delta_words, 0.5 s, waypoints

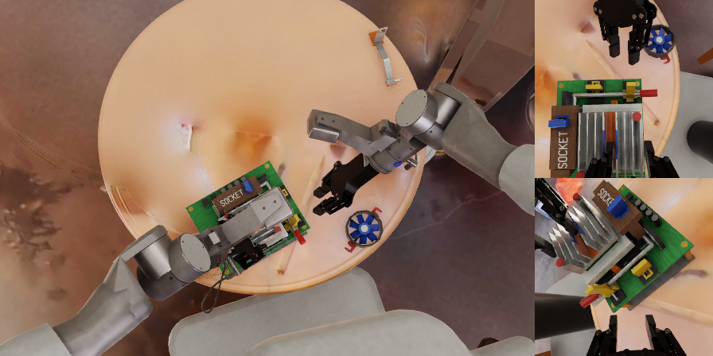R 95 1208 243, -60 71 -36, 6 50 87, 33. L -23 1159 170, 42 87 25, 51 0 -86, 35. Camera 1304, 0 97 23, 100 0 0

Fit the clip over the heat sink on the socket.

R right 59 up 35 away 90 tipaway 17 ccw 9 tipright 12 close 26 L left 12 up 25 near 8 tipaway 0 close 1
